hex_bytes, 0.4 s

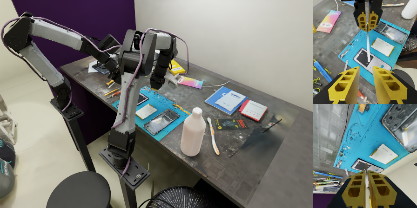R -5 525 748, -25 97 0, -15 -4 -99, 4. L -135 502 777, 67 73 -11, -15 0 -99, 27. Camera 621, 0 64 77, 100 -1 0

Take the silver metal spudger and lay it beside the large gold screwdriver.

8007F67FF8058057F7FD2800800800800800800B37
